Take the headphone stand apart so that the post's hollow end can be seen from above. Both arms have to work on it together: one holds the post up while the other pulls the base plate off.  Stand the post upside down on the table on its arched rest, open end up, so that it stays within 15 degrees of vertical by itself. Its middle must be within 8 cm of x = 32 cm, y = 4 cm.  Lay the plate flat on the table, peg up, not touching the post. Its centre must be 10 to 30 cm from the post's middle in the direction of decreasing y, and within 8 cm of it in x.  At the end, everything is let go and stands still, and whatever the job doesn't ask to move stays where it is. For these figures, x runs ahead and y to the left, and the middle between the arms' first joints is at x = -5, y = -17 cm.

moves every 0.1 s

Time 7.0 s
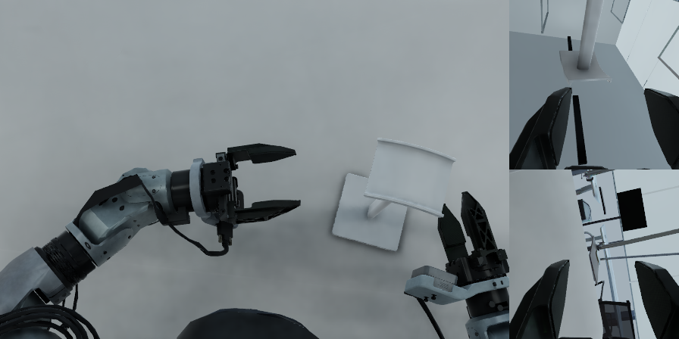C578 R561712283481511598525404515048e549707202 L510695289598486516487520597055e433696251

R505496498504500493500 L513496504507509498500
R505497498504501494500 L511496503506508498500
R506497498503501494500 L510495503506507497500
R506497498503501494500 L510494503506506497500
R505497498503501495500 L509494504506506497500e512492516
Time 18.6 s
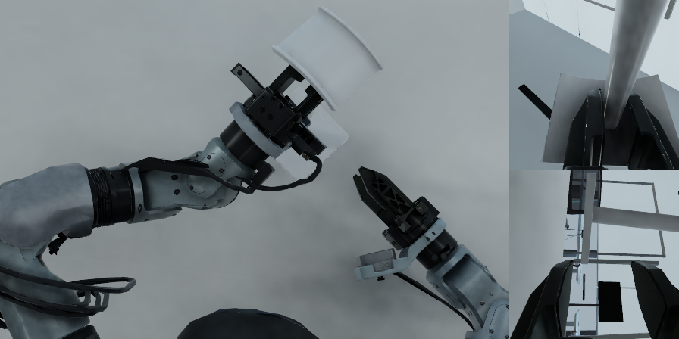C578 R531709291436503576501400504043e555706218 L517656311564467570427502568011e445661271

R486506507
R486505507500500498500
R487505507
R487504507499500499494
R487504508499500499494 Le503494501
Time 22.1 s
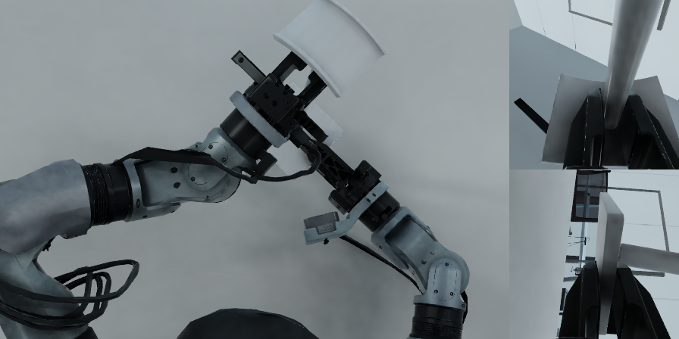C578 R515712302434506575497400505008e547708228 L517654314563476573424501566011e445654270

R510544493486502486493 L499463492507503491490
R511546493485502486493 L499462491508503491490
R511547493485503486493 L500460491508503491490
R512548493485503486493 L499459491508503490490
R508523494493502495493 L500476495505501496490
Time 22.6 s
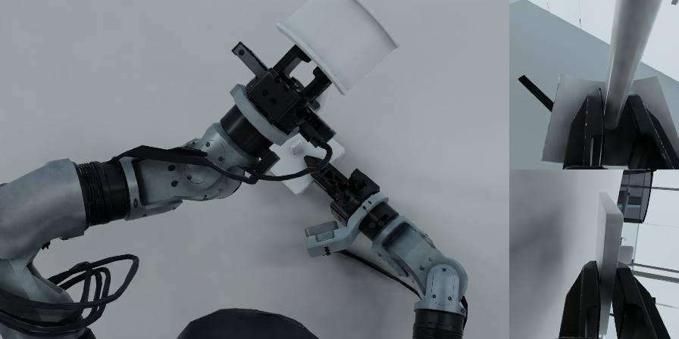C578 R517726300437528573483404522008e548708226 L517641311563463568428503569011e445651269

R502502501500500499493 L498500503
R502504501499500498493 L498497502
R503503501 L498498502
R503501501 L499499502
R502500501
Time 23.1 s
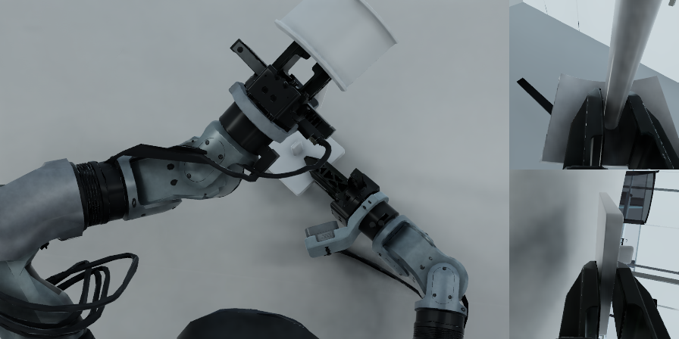C578 R517727300437530572482405523008e548708227 L517641311563464569427502568011e445651268

R502500501
R502500501
hold
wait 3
R500500501499501499493 L495504501498500499490
R499500502 L490508501496501499490
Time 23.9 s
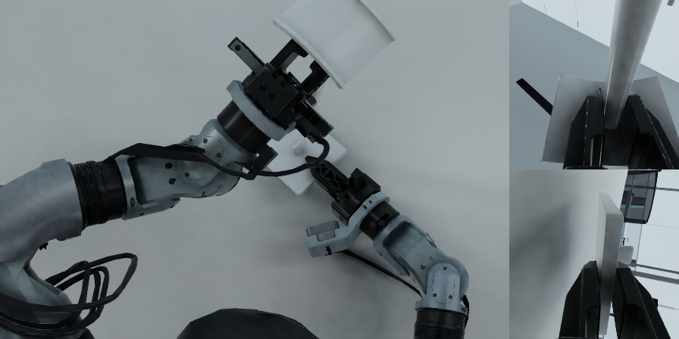C578 R518728300438531572480405524008e548708227 L516641312562465570426503567011e444651268

R498500503 L488512501495502498490
R497499503499500500493 L488513500495502498490
R497500503 L489513500495502499490
R497501502498500500493 L488513500494502499490
R496501502498500500493 L489514500494502499490
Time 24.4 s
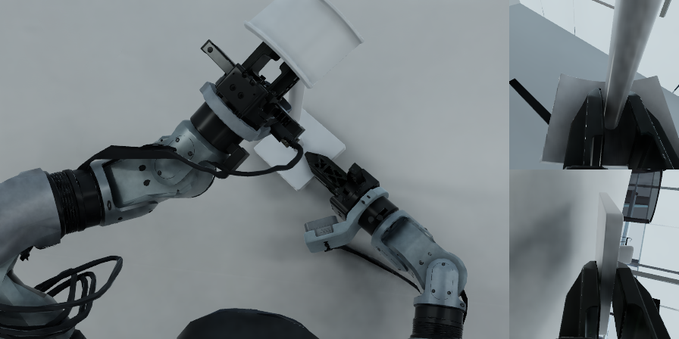C578 R517728302439533572479406525008e548708228 L510645313563468571427509568011e439653266

R497500502 L492511500495502499490
R497500502 L492511500496502499490
R496501502498500500493 L491512500495502498490
R496501502 L489514500494501498490
R496501502498499499493 L489513500494502498490
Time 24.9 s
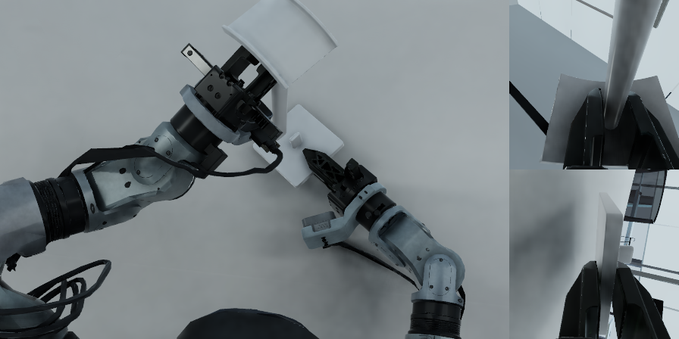C578 R517728303440535572477406527008e547708229 L505650314563472572429515569011e436655264

R496501502 L488513500494502499490
R495501501 L488514500494502499490
R496502501498500500493 L489515500494502499490
R497501501 L493513499495501499490
R496501502 L493512499495501499490
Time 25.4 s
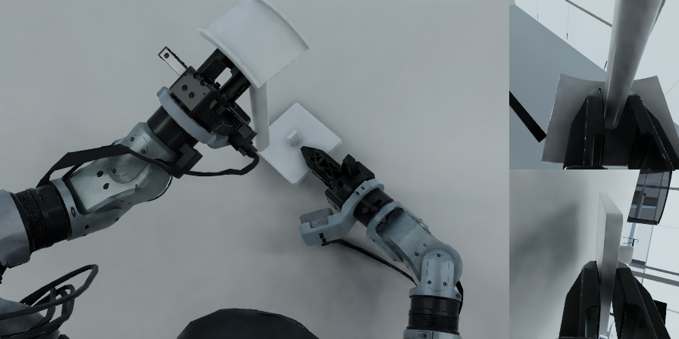C578 R516728304440537571476407528008e547707230 L499654315564476573430521568011e432656261

R496500502499500500493 L491513500495501499490
R496501502 L489514501494501499490
R496501502498500499493 L489515500494502499490
R496502502 L489515500494502499490
R496502502 L489516500493502499490
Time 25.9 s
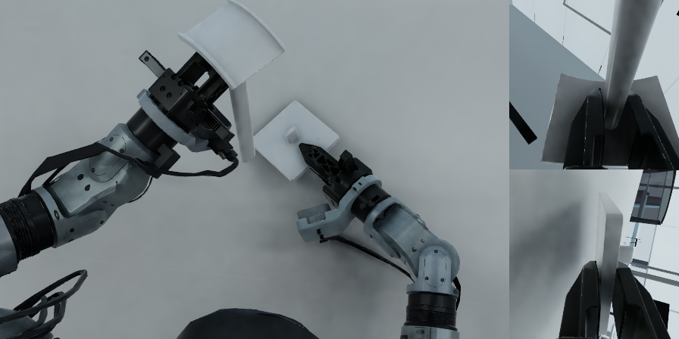C578 R516729305441539571475408530008e546707231 L494658316564479574431526567011e429657258

R496502502498499499493 L489516500493502498490
R496501501 L492513500494501499490
R496502501 L493514500495501499490
R495502500 L491514500494501499490
R495502501499500500493 L489516500494501499490
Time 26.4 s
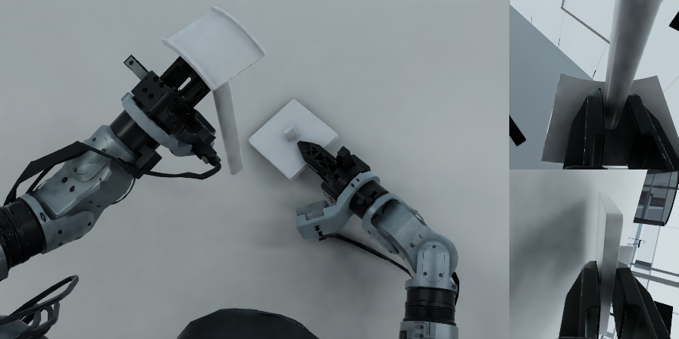C578 R515729306441541570474409531008e546707233 L489662316564483575432532566011e427658256

R496501502499500499493 L488515500493501499490
R496501503 L488516500493501499490
R496502502498499499493 L488516501493501499490
R496503501 L488517501493501499490
R496503500 L491514501495501499490
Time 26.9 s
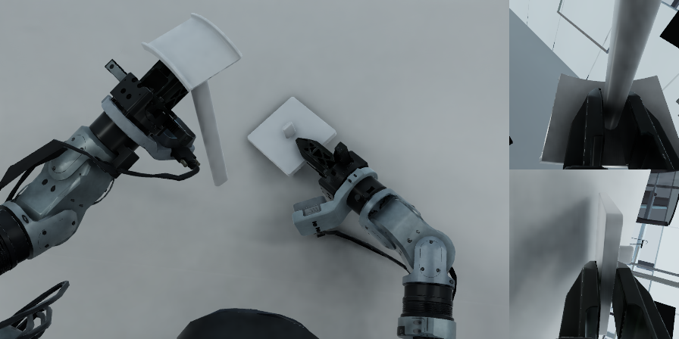C578 R515730307442543569472410533008e546707234 L484667317565487575433538564011e425659253

R496503500 L491514500495500499490
R496502501499500499493 L490515500494500499490
R496502501 L488516500493501499490
R496502501 L487517501493501498490
R496502501 L487517501493501498490
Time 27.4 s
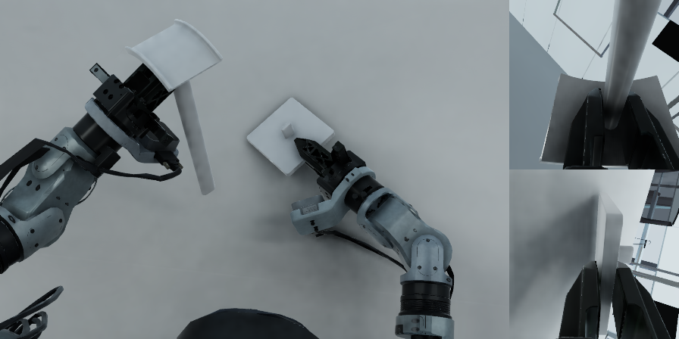C578 R514731307443544569472410534008e545706234 L479671318565491575435544562011e424659251

R496503501 L487516501493500498490
R496503501 L487516501493500499490
R496503501 L491514500494500499490
R497502500499499499508 L495511499480503482490
R497502499 L498507499465505464490
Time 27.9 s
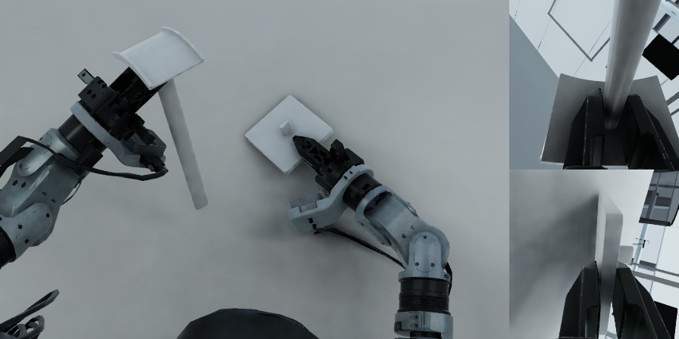C578 R514731308443543569472410533008e545706235 L474676318565496576442561554011e423659250

R498502498499499499514 L499505499455506452490
R498502498499499500506 L502501498453506449490e498505496
R498500499499499500509 L502500498453507448490e498507498
R499500499499500500505 L503496498454507447490
R499500500500500500513 L505489499457507446490
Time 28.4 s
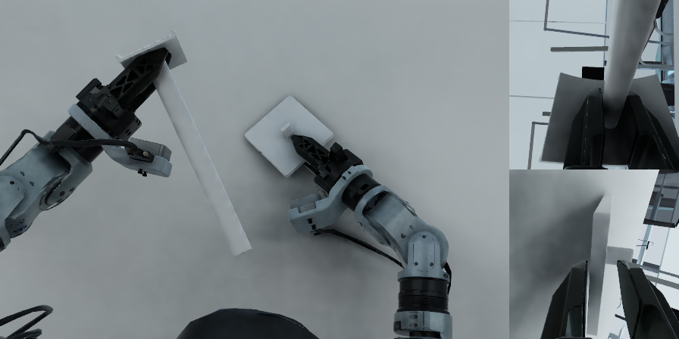C578 R513732308443546568470411535023e545706235 L474679319569501572507599492011e422661249

R499498501501500501510 L504495498455507446490
R500499500500500501514 L501498499454506447490
R500500500500500500509 L500498499453506447490
R501500499498500498505 L497505500467504464490
R503501498496500496500 L496512500481502481490
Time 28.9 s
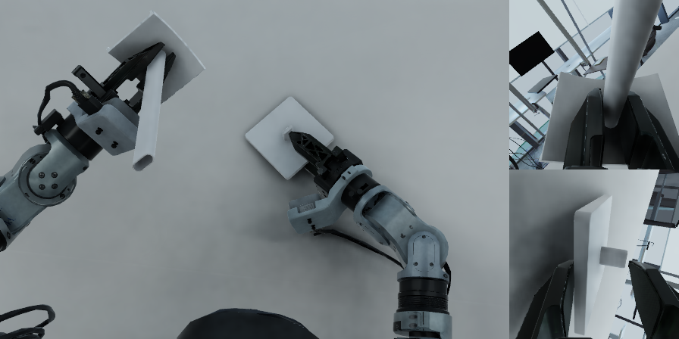C578 R513732308443547568470412536039e545706235 L475679318573498568558554439011e422662250

R503499497496500496500 L497518499490501494490
R504499497496501496500 L495519499491500497490
R504499497496501496500 L496519499491501497490
R504500497495500495500 L496520499491501497490
R503500497496500497500 L497515499494501498490
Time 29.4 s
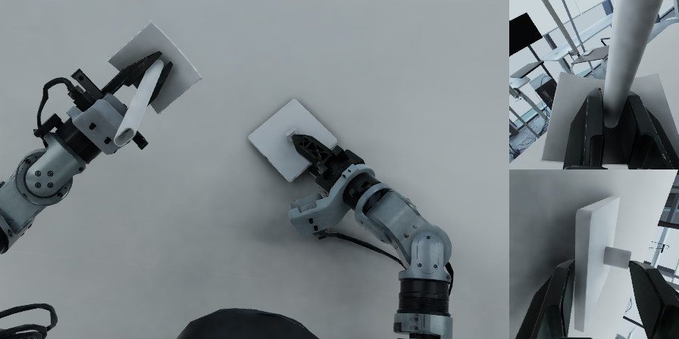C578 R514732307447555564464417542039e545706235 L473686318574503568560544433011e423664251

R503499497497500497500 L497515499494500498490
R504498497497500497500 L496516499494500498490
R505499495496500496500 L496520499492500498490e499509499
R506500495496500497500 L495520499492500498490e499509499
R507500495497501496500 L496516500493500498490
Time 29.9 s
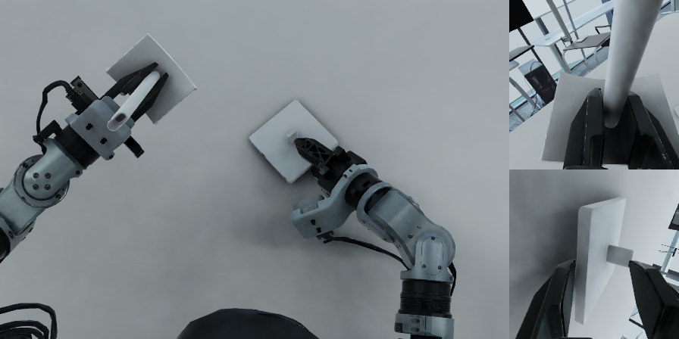C578 R516732305449561561460421546039e545706235 L471694318573508567561536429011e423667251

R507501495496501496500 L497512501494500498490
R506500496497501497500 L497514500494500498490
R505500496 L496516499494500498490
R506500496 L495518499493500498490
R507500494 L495519499493500498490
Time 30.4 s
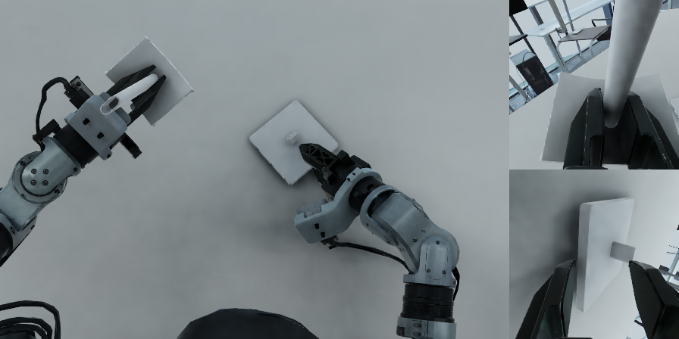C578 R517732303451565559458424549039e546707233 L470699319574512566561530427011e423669252

R508499494 L495519499492499498490
R508499494 L495520498492499498490
R508499495 L495520498492499498490
R508500495 L495520498493500499490
R507499496 L495519499493499499490
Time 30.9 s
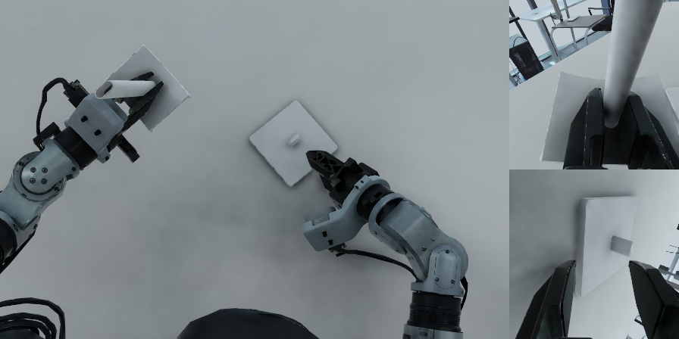C578 R520732301451565559458424549039e547707231 L468705319573517566562522425011e424671253

R507497497501500500500 L495520499493499499490
R507496497 L495521498493499498490
R507496497501501501500 L494522498492499499490
R507496497 L494520498493499499490
R507496497501501501500 L494520498493499499490
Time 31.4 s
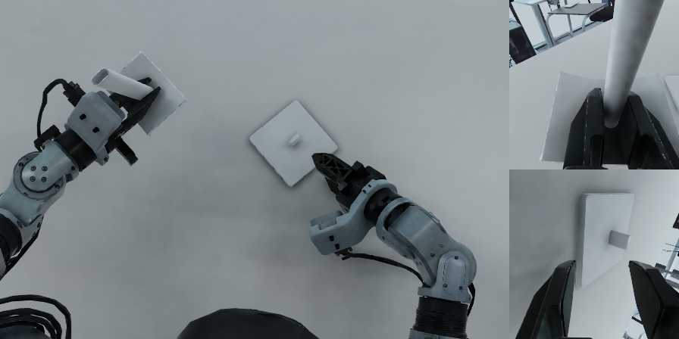C578 R521730300451563560459422548039e548707230 L467712319573521565563515424011e425674254

R507496497 L494522498492499499490
R506497498 L495516498494499499490
R506497498501500501500 L495516498495499499490
R506497498 L495518497494499499490
R506496499502500502500 L495520498494499499490
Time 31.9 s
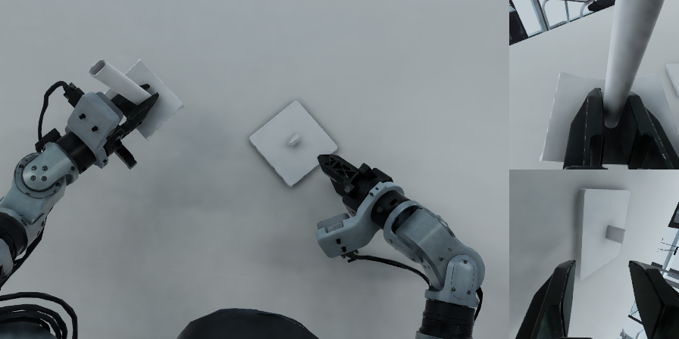C578 R523728299449561561460421546039e549707229 L465719319572525564565508424011e426677255

R506496499 L494520498494498499490e501512498
R507496499502501502500 L494521498493499500490e502513497
R507496498 L495518499494499500490
R506496498502501502500 L497515500496500500490
R505496499 L497514498496499499490
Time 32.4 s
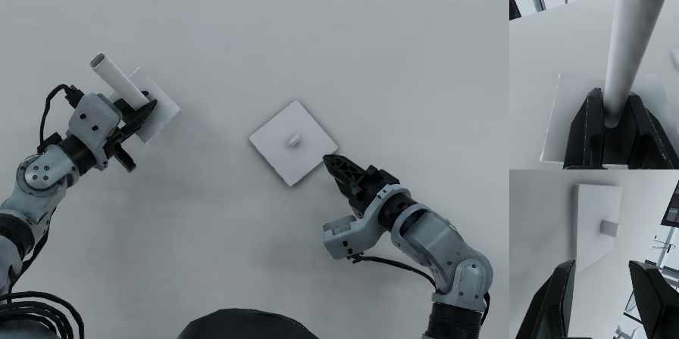C578 R524726298448558562462419544039e550707228 L464726319572529563566502425011e428682255

R505497499 L496514498496499499490
R505497499 L496514498496499499490
R506497499501501501500 L497515497497500500490
R506498499 L496513497497499500490
R505498499 L497512497
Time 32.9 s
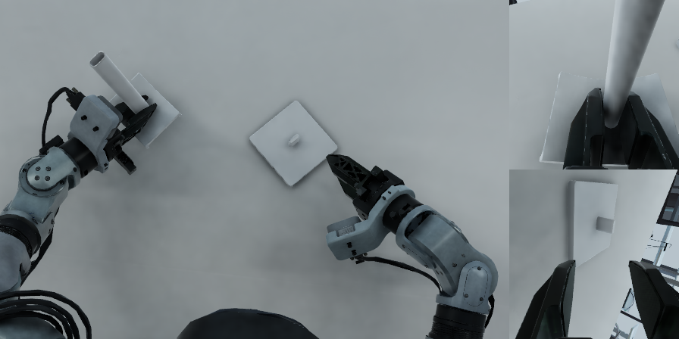C578 R525725298447557563463418543039e551707228 L463731319571531563567499425011e429685256

R504498499501500501500 L497510498
R505499499 L498510497498500500490
R505499499 L497509497
R505500499 L498509497
R505500499500501501500 L498509497498500500490
